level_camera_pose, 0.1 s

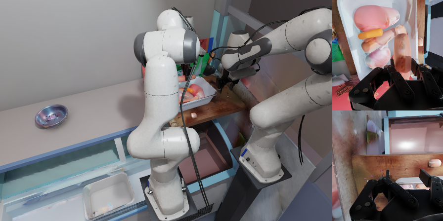R 339 760 937, 1 100 0, -93 0 -36, 67. L 121 747 1046, 5 99 -14, 24 -15 -96, 39. Camera 1422, 0 70 71, 100 0 0
R585690484501600500407500464067 L530687512505599486524485404039

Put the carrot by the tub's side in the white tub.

L533699515504599487528486405000
